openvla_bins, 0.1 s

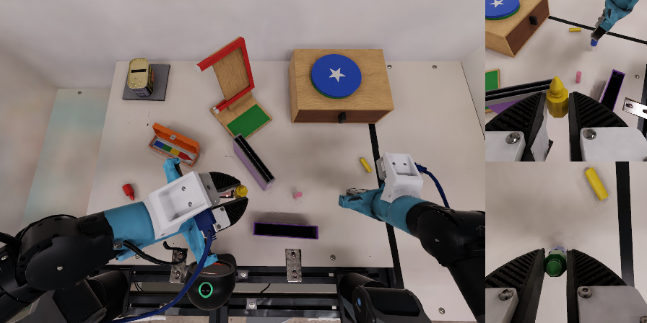R 277 77 518, 3 -6 100, 100 6 -2, 19. L -12 57 387, 75 -15 64, 40 88 -26, 20. Camera 585, -1 -28 -96

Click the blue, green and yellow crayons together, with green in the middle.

128 127 129 128 128 128 20 128 128 128 128 128 128 21
